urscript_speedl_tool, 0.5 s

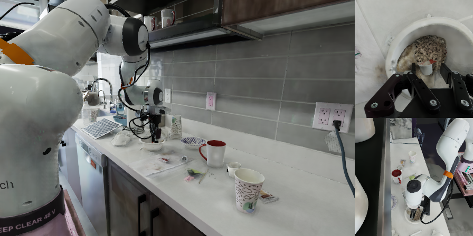R -118 354 1008, 0 100 1, -41 -1 91, 51. Camera 396, 1 21 98, 100 -3 0

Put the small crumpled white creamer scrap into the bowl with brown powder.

speedl(in_tool([-0.045, -0.167, -0.056, -0.09, -0.16, -0.80]), a=5)
rq_move(106)
